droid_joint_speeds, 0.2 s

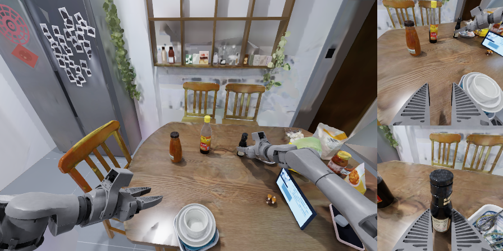R joints -30 -37 -19 -81 38 -37 3, 742 -294 62, 79 17 -59, 22 -98 0, 44. L joints 103 58 -32 -150 -66 46 1, 379 156 156, 57 -48 -66, -58 -81 9, 54. Base. Camera 50 27 671, 84 0 -54, 0 -100 0

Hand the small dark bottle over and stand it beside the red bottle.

[-0.04, -0.01, 0.06, -0.22, 0.06, -0.16, -0.13, 1.00, 0.00, 0.00, 0.00, 0.00, 0.00, 0.00, 0.00, 0.54, 0.000, 0.000, 0.00]
